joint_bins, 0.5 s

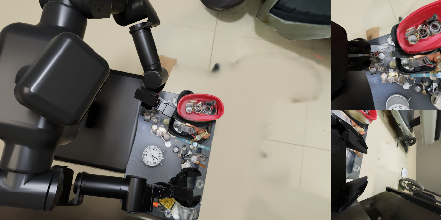R joints 9 -8 2 -101 -5 32 6, 484 -225 179, 80 13 -58, 16 -99 -1, 82. L joints -19 34 -69 -95 95 42 65, 189 109 63, 3 6 -100, -30 -95 -7, 9. Camera 295 -72 1277, -3 13 -99, 98 19 -1

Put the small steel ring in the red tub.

128 128 128 128 128 128 128 255 128 123 124 138 121 127 121 24
